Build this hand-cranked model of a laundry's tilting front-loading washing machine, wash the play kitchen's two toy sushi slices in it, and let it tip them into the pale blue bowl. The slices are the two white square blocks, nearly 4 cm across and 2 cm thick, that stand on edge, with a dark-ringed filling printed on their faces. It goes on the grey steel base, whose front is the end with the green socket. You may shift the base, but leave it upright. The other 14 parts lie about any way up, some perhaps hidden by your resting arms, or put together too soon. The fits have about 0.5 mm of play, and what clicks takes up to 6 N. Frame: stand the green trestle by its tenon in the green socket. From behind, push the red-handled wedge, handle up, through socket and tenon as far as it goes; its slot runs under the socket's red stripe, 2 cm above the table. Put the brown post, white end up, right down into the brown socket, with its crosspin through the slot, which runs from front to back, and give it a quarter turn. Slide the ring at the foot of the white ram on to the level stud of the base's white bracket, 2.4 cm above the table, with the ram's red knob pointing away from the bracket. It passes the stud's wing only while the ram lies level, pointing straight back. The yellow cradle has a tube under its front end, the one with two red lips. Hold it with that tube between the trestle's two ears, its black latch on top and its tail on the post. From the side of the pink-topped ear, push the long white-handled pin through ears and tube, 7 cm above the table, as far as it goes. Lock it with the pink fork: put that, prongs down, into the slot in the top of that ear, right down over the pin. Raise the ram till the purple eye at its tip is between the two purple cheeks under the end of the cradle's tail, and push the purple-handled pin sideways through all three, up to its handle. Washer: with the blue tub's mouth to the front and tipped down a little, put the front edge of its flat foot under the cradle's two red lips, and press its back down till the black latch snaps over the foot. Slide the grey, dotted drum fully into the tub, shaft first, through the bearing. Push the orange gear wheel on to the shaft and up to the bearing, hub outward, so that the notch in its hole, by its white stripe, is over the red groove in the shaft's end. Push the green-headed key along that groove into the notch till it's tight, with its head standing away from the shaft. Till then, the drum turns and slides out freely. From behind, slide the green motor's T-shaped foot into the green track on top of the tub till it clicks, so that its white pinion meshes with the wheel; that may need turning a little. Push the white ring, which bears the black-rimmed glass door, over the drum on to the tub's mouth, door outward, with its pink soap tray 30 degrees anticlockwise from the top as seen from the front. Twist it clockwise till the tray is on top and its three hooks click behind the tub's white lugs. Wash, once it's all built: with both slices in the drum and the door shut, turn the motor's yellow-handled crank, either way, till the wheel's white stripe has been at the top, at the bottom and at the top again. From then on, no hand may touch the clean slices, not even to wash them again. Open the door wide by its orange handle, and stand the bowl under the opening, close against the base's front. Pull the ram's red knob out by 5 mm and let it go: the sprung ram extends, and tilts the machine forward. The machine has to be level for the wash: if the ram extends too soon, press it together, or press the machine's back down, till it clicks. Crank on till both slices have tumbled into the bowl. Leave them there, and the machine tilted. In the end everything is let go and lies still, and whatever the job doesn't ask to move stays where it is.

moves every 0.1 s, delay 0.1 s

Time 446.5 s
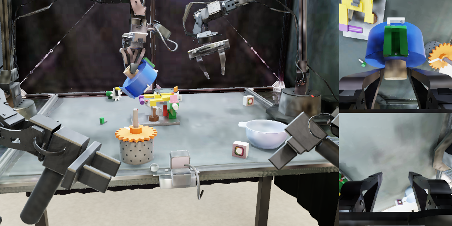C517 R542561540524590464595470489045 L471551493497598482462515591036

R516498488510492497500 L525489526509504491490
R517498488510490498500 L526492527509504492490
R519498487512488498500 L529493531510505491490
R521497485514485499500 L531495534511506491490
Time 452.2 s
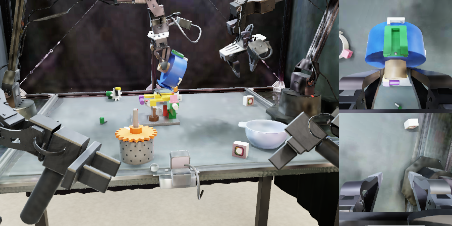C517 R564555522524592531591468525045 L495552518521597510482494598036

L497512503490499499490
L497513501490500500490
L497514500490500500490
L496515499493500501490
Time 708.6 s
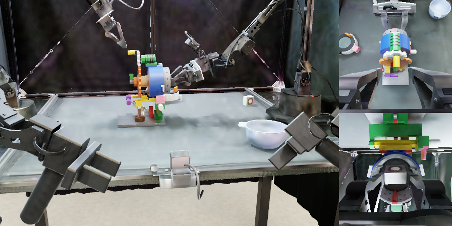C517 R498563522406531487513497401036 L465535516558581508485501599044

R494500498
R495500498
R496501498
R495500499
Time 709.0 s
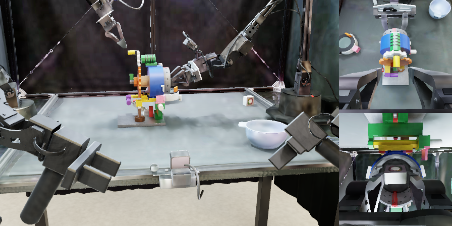C517 R497563521406531487513497401036 L465535516558581508485501599044

R497499499
R498499499
hold
hold
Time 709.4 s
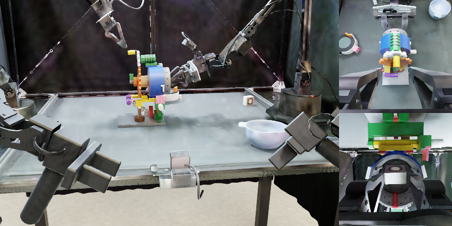C517 R496563521406531486513497401036 L465535516558581508485501599044

R499498499
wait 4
R501501500500500500514
R502503500500500500506
R501501500
R500499500
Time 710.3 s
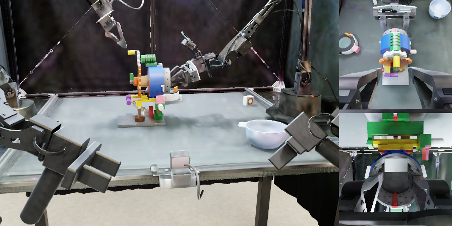C517 R496563521406531487513497401042 L465535516558581508485501599044

hold
hold
R509496501500500501500
R518493502
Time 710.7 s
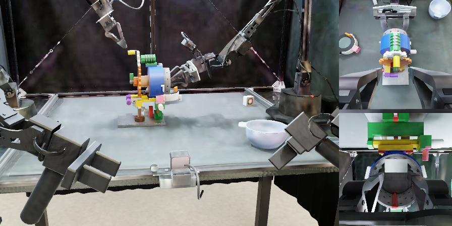C517 R496563521406531487514498401042 L465535516558581508485501599044

R516495502
R517497504
R518500505
R518499505
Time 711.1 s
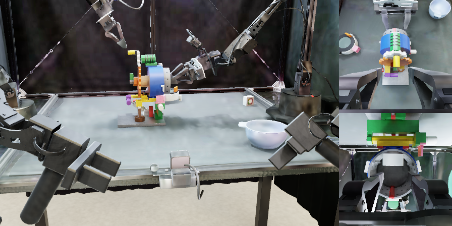C517 R500560521406530485515499401042 L465535516558581508485501599044

R516500506
R514500505
R513501505
R512501504
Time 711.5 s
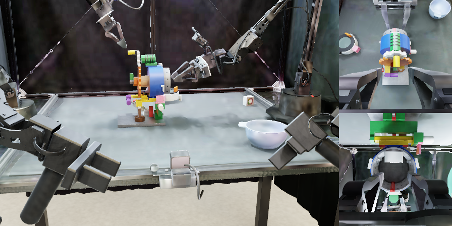C517 R504559521406530486515499401042 L465535516558581508485501599044

R512502505
R511503505
R508504504
R505505503
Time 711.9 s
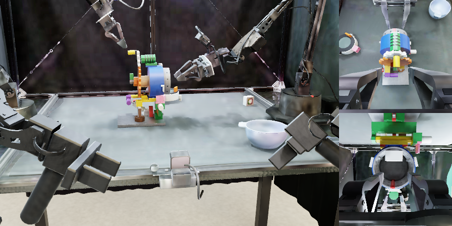C517 R507558522406530486515499401042 L465535516558581508485501599044

R504505503
R504505503
R503505503
R504506503
R504506503
R504506503
R504506503
R504506503
R504506503
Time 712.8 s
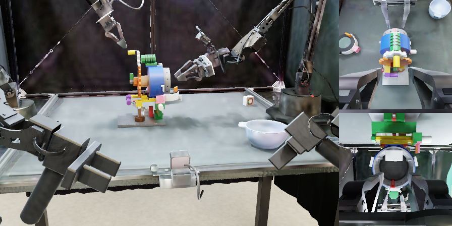C517 R507558522406530486515499401042 L465535516558581508485501599044

R503505503
R502503502
R501502501
R501502500
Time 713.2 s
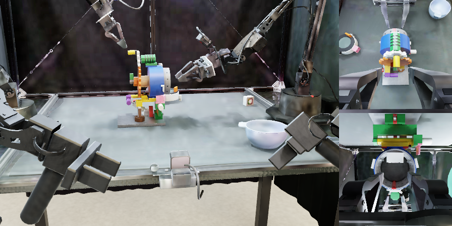C517 R508559523406530486514498401042 L465535516558581508485501599044

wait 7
R511502507501504497517
R521503513502508494517
R530503520503512491510
R533505523504513489500
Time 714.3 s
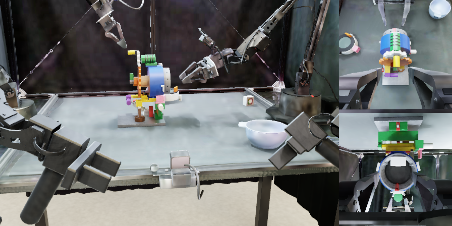C517 R514561526407537494506499400058 L465535516558581508485501599044

R525504517503510491500
R526505518502511491500
R530506521502514489500
R524504517502511491500
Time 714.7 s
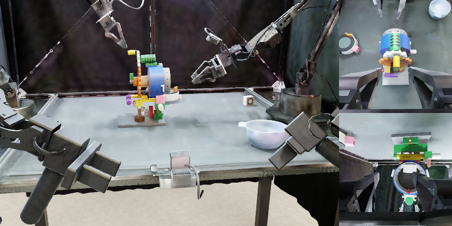C517 R524563533413548509491502400058 L465535516558581508485501599044

R525505517501511491500
R529505520501513490500
R524505516500511492500
R526505517499511491500
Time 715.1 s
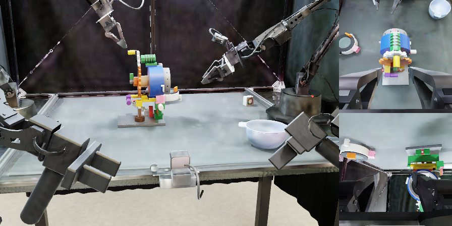C517 R532564538419555519480504402058 L465535516558581508485501599044

R530506519498513489500
R523504515499510492500
R523504515497510492500
R527505517496512490500
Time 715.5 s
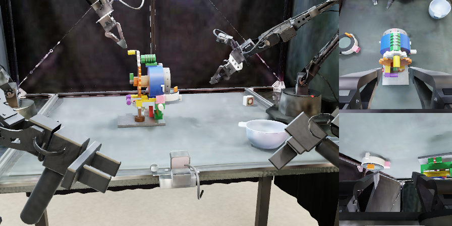C517 R541565544428564528467505406058 L465535516558581508485501599044

R531505521493515490500
R530504522493516490500
R528503522492516490500
R526503521492515489500
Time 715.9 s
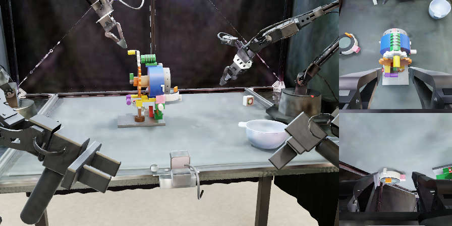C517 R552568550443575534451502413058 L465535516558581508485501599044

R524503519491515489500
R522504518491514489500
R520506516490513489500
R519507516489513489500
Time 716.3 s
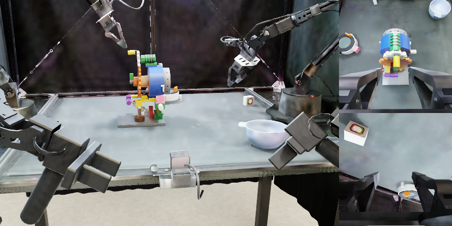C517 R562571556460585534435500424058 L465535516558581508485501599044

R517507515489512488500
R517508515489512489500
R516508514488512489500
R516508514487512490500
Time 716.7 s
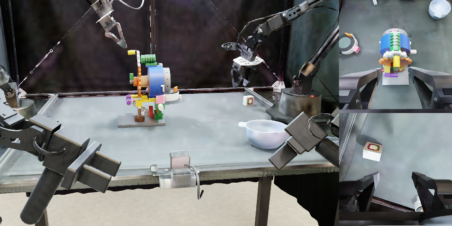C517 R570576561480595524423500436058 L465535516558581508485501599044

R515507514487512491500
R513505513489510492500
R508502509493506495500
R506501508494505496500
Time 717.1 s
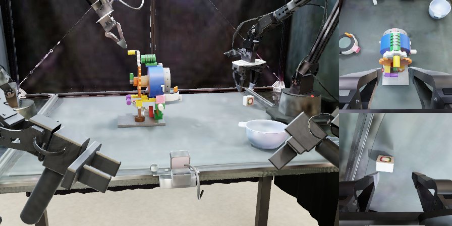C517 R575579563491599513415499447058 L465535516558581508485501599044

R505501508494505496500
R506501508494505496500
R503499507497503498500
R503499507497502498500
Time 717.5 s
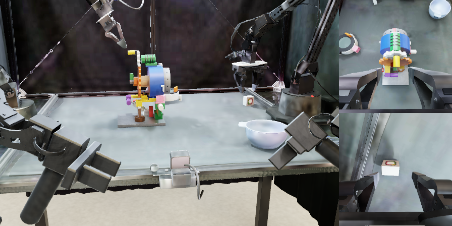C517 R578580565497600505412500453058 L465535516558581508485501599044

R503500507497503498500
R502499506497502498500
R502499506498502498500
R502499506498502498500
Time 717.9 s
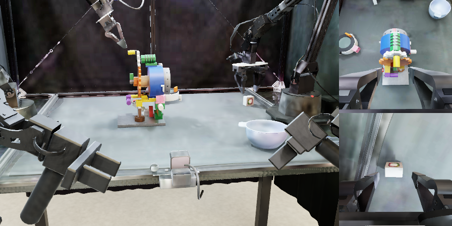C517 R580581565499600501410500456058 L465535516558581508485501599044

R501498506
R500497505
R499496504
R498496505
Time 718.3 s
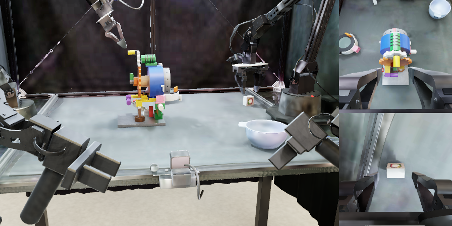C517 R580582566501600499410500457058 L465535516558581508485501599044

R498496504
R498496504
R498496504
R498496504
R498496504
R499497503
R500498502
hold
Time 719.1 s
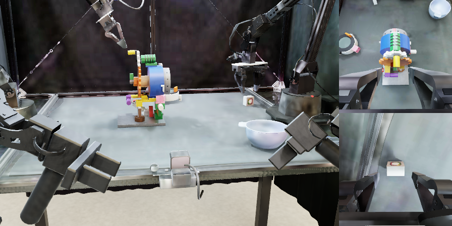C517 R580581566501600499409500457058 L465535516558581508485501599044

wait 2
R501506500500501500500
R501511500499503500500
R501515500499503500500
R502516498
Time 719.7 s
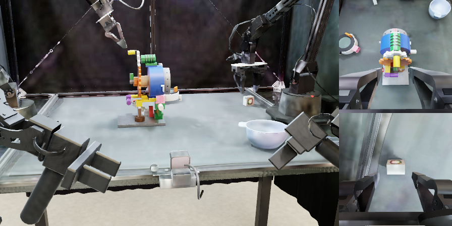C517 R580583568500600500409500459058 L465535516558581508485501599044

R503513496
R503512496
R503511496
R503511496
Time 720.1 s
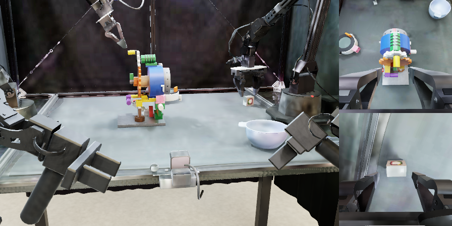C517 R580586568500600500409500460058 L465535516558581508485501599044

R503511495
R502511496
R502510495
R502509495
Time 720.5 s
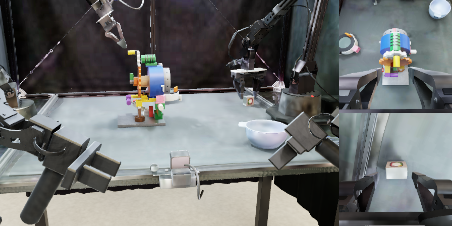C517 R580588568500600500408500460058 L465535516558581508485501599044

R502506495499501500500
R502504496
R502503495
R503503495
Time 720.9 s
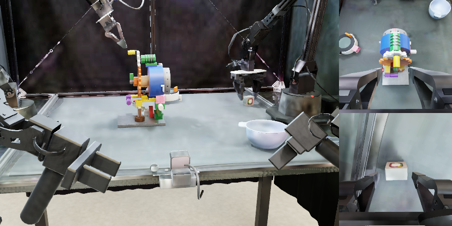C517 R579589568500600500408500460058 L465535516558581508485501599044

R502503496
R503503496
R503503496
R503503495
R502503495
R502503495
R502503495
R502503495
R502503495
R502503495
R503503495
R502503495
R502503495
R502503495
R503503495
R502503495
R502502497
R502502497
R501502496
R501502497
R501502497
R502502497
R502502497
R502502497
R501502497
R501502497
R501502497
R501502497
R501502497
R502502497
R501502497
R501502497
R501502497500500500460
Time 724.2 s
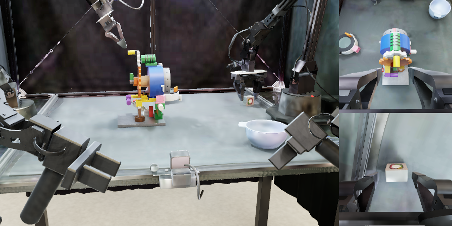C517 R580590568500600500408500461058 L465535516558581508485501599044

R501501498500500500460
R501501498500500499460
R501501498500500499465
R500501498500499500465
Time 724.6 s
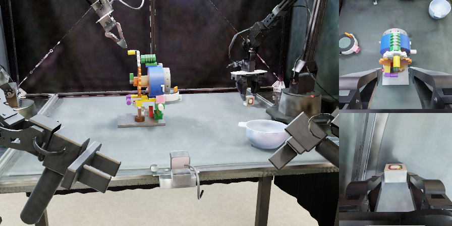C517 R580590568500600500408500461036 L465535516558581508485501599044

R501501498500499500465
R501501498
R500501497
R500501498
R500501498
R500501498
R500501497
hold
R501501498
R501501498
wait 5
R499487499
R499473499501499501490
R493470497506495504490
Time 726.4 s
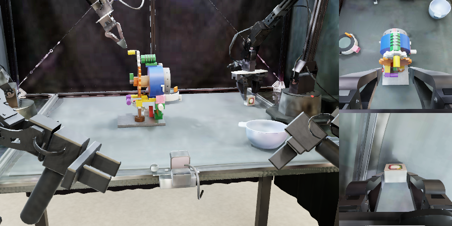C517 R581587566501600499408500461036 L465535516558581508485501599044

R487473495511490506490
R482482492514487507490
R482489490515486508490
R482491490515486509490
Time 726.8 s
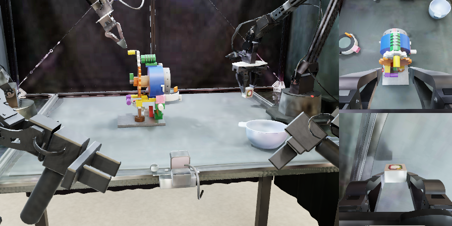C517 R577580564493599511413499451036 L465535516558581508485501599044

R482492490514487509490
R482493490513486509490
R481492490513486510490
R480492490513486511490
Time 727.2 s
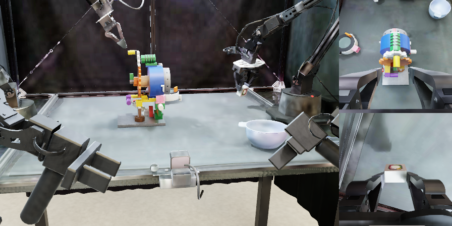C517 R571577561479594526422500437036 L465535516558581508485501599044

R480492489512486511490
R479492488512486511490
R479492487511486511490
R477491486511486512490
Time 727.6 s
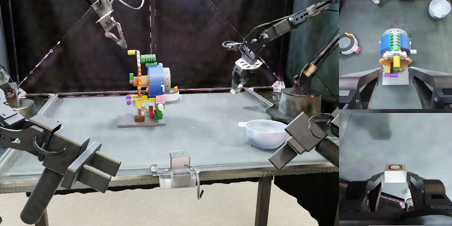C517 R564574557461585534434500425036 L465535516558581508485501599044

R477490485510486512490
R475489483510485512490
R474490482509486512490
R473490482509486512490
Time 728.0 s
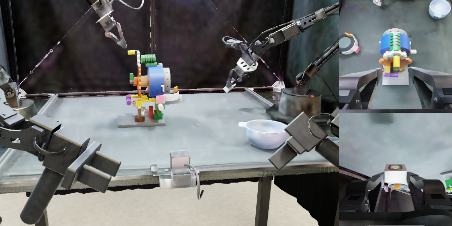C517 R556571551443574536448502415036 L465535516558581508485501599044

R472489482509485512490
R472489482508484513490
R470489481506484513490
R469490479503484513490
